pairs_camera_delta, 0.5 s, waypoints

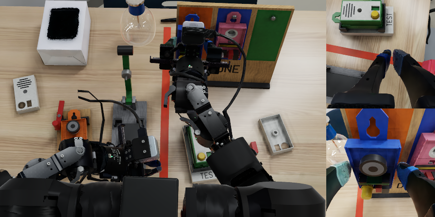R 60 -151 977, 6 -64 77, 100 6 -2, 60. L -11 123 921, 74 17 65, 16 89 -42, 4. Camera 1012, 0 -42 -91

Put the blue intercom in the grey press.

R: position x=-14 y=+56 z=-15 rotation rx=-4.8 ry=-12.9 rz=+8.1 grip=-41 | L: position x=-14 y=-12 z=+4 rotation rx=+21.0 ry=-5.0 rz=-8.1 grip=+73
